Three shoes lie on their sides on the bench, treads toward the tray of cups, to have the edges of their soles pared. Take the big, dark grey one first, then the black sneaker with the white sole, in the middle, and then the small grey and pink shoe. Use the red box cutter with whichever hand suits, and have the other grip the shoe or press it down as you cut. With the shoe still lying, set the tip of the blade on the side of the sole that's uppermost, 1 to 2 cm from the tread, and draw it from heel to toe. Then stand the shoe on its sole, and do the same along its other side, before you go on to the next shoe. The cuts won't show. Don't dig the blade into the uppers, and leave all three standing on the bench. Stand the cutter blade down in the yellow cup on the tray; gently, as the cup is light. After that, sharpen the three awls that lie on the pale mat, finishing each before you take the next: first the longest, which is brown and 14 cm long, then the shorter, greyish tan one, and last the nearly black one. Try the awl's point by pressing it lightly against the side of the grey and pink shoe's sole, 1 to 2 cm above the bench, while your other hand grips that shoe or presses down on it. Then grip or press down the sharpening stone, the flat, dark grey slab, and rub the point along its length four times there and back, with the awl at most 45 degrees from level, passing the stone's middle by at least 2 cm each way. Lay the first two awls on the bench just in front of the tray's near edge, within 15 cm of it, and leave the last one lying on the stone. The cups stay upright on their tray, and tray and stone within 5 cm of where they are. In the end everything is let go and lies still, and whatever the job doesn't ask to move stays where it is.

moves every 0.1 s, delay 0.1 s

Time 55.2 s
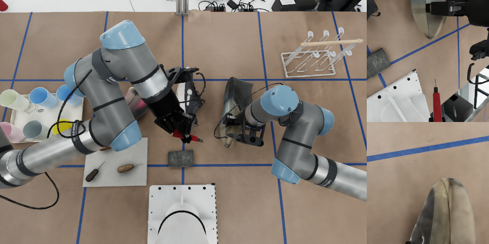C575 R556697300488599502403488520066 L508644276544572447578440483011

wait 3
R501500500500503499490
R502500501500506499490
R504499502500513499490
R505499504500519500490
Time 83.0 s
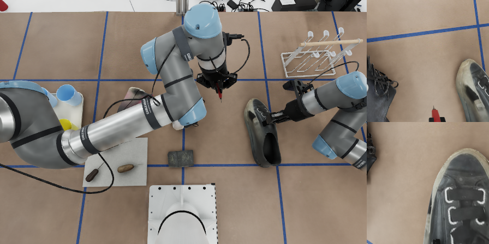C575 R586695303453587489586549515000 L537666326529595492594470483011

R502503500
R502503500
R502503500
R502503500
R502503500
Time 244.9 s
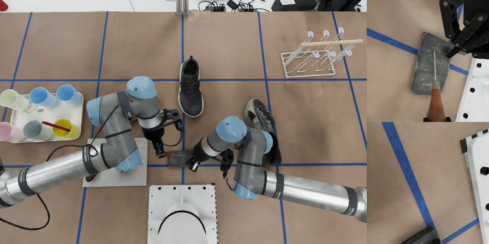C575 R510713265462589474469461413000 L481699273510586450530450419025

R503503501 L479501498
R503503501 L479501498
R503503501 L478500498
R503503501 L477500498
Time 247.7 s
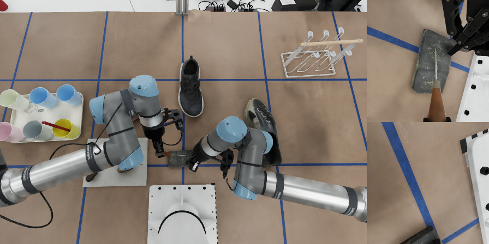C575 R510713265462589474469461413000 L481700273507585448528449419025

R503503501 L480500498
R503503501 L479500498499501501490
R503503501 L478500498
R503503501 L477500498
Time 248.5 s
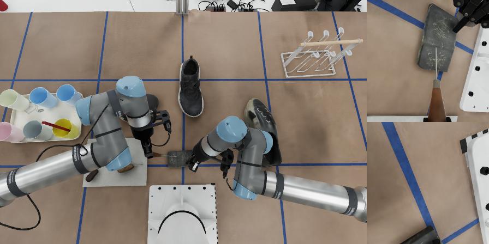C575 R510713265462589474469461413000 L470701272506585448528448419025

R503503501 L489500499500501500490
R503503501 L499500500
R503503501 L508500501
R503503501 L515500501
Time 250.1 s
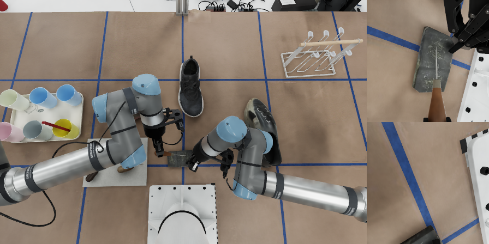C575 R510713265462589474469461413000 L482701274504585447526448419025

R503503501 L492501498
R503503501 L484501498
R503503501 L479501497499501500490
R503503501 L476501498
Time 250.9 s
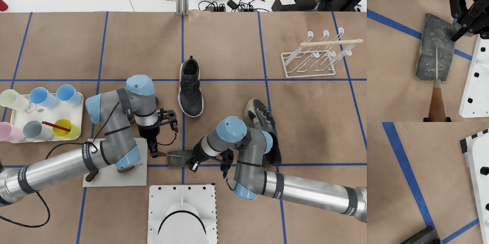C575 R510713265462589474469461413000 L475701273504584446526447419025

R503503501 L476501498
R503503501 L475501498
R503503501 L478501499
R503503501 L483501499
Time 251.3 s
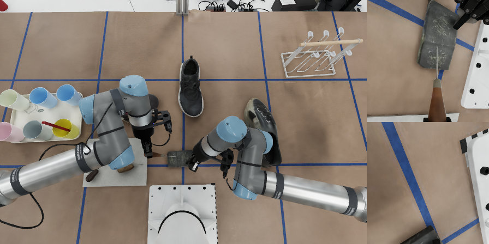C575 R510713265462589474469461413000 L470701273503584446526447419025

R503503501 L488501500500501500490
R503503501 L493494500
R503503501 L496488500
R503503501 L497478499
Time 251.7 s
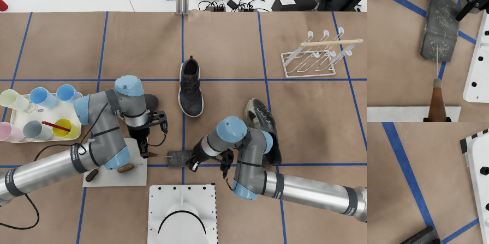C575 R510713265462589474469461413000 L467701273503584446525448419025

R503503501 L498470499
R503503501 L483463499506502496490
R503503501 L467458500513504492490
R503503501 L453455500520505489490
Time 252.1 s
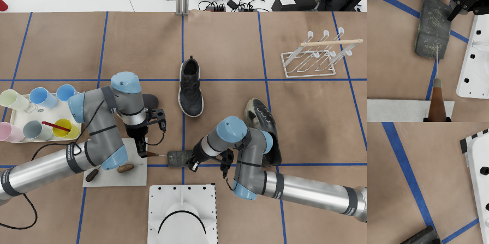C575 R510713265462589474469461413000 L466695272503585447524448418025

R503503501 L443452500525506487490
R503503501 L438450500527507485490
R503503501 L436449500528507485490
R503503501 L436448500528507484490
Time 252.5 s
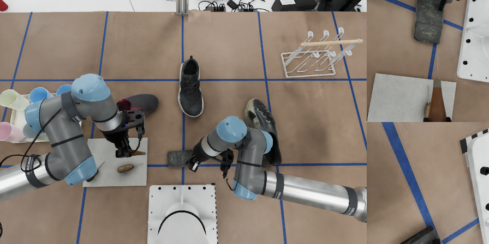C575 R510713265462589474469461413000 L453684272510593464515462409025

R503503501 L435448500528507484490
R503503501 L436447500528507484490
R503503501 L436447500529507484490
R503503501 L452458500522505488490
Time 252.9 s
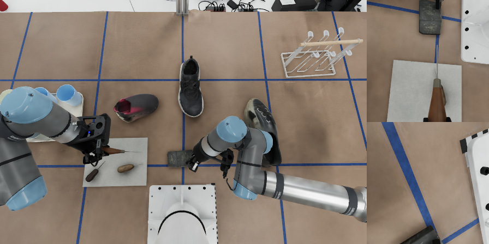C575 R510713265462589474469461413000 L437673273521597485506484402025

R503503501 L468470499515503492490
R503503501 L482481499508502495490
R503503501 L492490499504501497490
R503503501 L496495499
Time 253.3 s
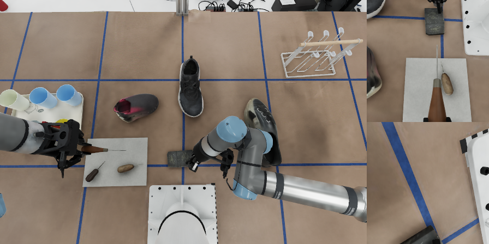C575 R510713265462589474469461413000 L427664273529596499502498400025

R503503501 L498498500
R503503501
R503503501
R503503501
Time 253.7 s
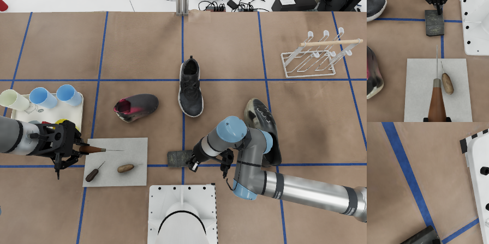C575 R510713265462589474469461413000 L427664273530595500502499400025

R503503501
R503503501
R503503501 L499503501
R503503501 L494512503
R503503501 L485525507
R503503501 L473539511500499500490
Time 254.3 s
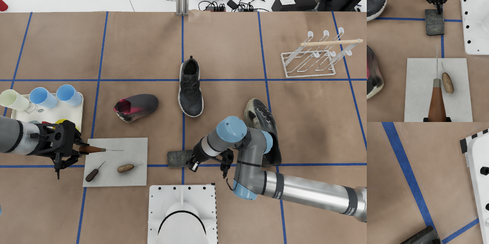C575 R510713265462589474469461413000 L426665273530595500502499400025

R503503501 L458554514
R503503501 L443565515500497500490
R503503501 L426573514500497500490
R503503501 L410577510500497500490
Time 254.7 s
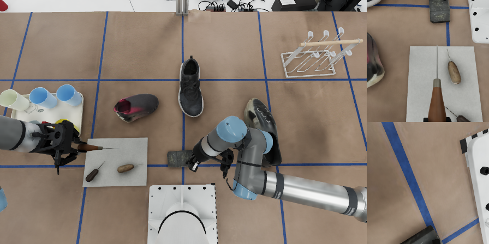C575 R510713265462589474469461413000 L416678277530595500503499400025

R503503501 L396576505500497499490
R503503501 L416557501
R503503501 L409552496500497499490
R503503501 L403547490
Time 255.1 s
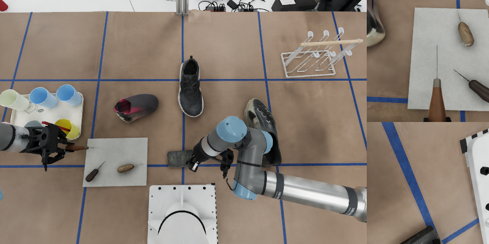C575 R510713265462589474469461413000 L394695278530595501505500400024

R503503501 L395543485
R503503501 L391538480500497500490
R503503501 L397530477
R503503501 L411522477
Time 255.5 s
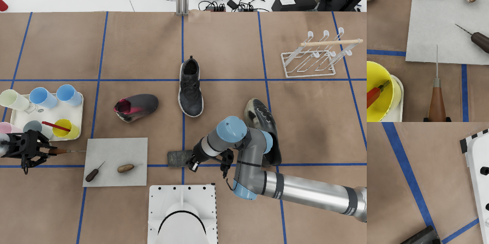C575 R510713265462589474469461413000 L373704275531595502507500400024

R503503501 L432514481
R503503501 L455508486
R503503501 L474504491
R503503501 L486502495
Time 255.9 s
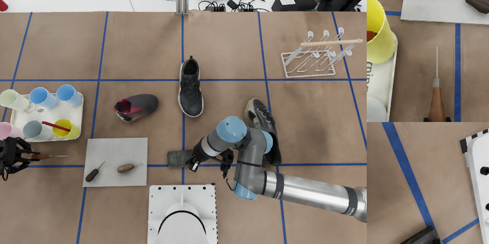C575 R510713265462589474469461413000 L355709271531595502508500400024

R503503501 L493501497
R503503501 L496501498
R503503501 L497500498
R503503501 L498500499
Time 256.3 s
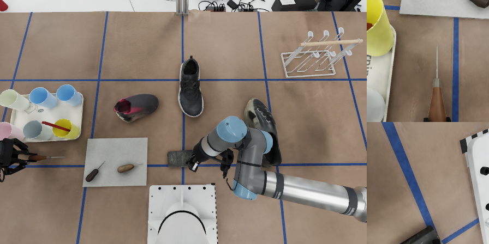C575 R510713265462589474469461413000 L353709270531595502508500400024

R503503501
R503503501
R503503501
R503503501
R503503501 L500506500
R503503501 L500512500
R503503501 L501515500
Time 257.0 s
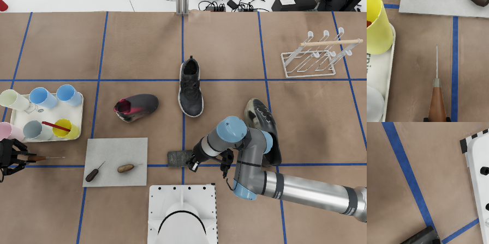C575 R510713265462589474469461413000 L353709270530595502508499400024

R503503501 L502515501
R503503501 L503514501
R503503501 L502510501500500499515
R503503501 L502507501500500499515
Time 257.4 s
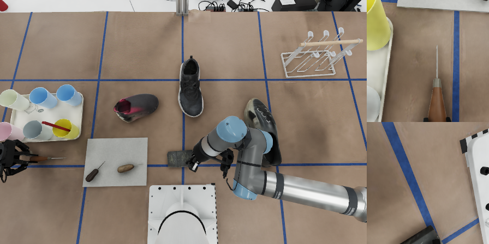C575 R510713265462589474469461413000 L353713270530595502508499400024

R503503501 L502504501500500499515
R503503501 L502502501500500499515
R503503501 L503501501500500500508
R503503501 L502501501
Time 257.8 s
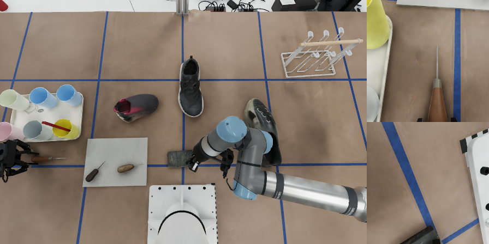C575 R510713265462589474469461413000 L353714270531595502509499400039

R503503501 L502500501
R503503501
R503503501
R503503501
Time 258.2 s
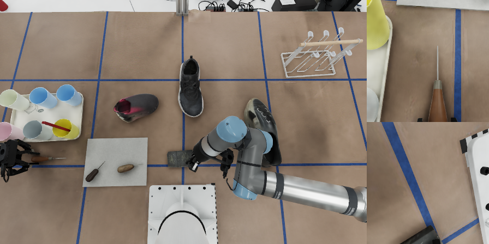C575 R510713265462589474469461413000 L353714270531595502509499400039

R503503501
R503503501
R503503501 L499485500
R503503501 L499470500
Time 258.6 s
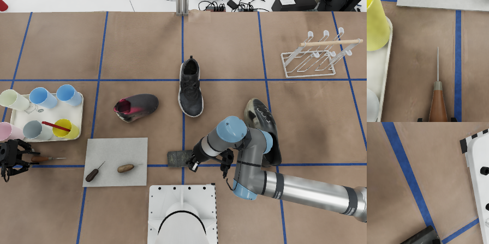C575 R510713265462589474469461413000 L354714270531595502508499400039

R503503501 L514460497503498494507
R503503501 L529454495505495488507
R503503501 L544452493507494482507
R503503501 L554452493508492478507
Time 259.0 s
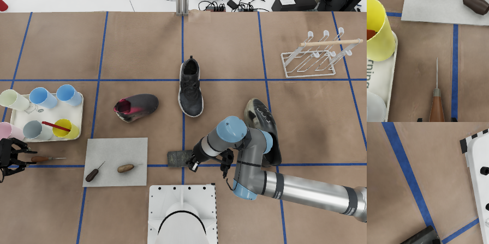C575 R510713265462589474469461413000 L356706270534594505510501400042

R503503501 L543463494506494482500
R503503501 L530474495504496488500
R503503501 L517485497502497493500
R503503501 L508492497501499497500
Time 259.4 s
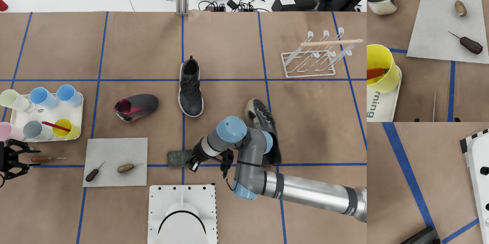C575 R510713265462589474469461413000 L367697269548587512515505401046

R503503501 L503496498
R503503501 L500498498
R503503501
R503503501
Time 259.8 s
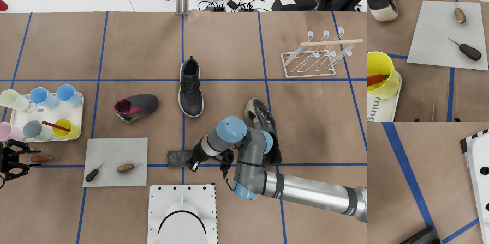C575 R510713265462589474469461413000 L369695268549586513516505401046

R503503501
R503503501
R503503501
R503503501
R503496501
R503489501
R499471512
R494454524
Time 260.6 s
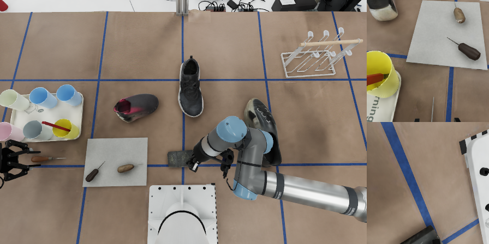C575 R511712265463589474468461414000 L368695268549586513516505401046

R493458523
R493467519
R496480512
R498489506
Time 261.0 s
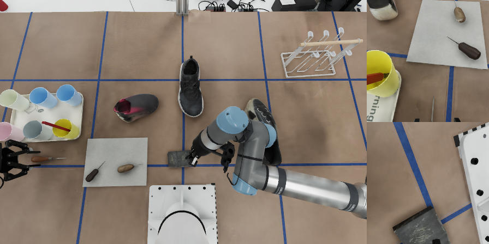C575 R509704269463589474468461414000 L368695268549586513516505401046

R499495503
hold
R500502499
R501504498
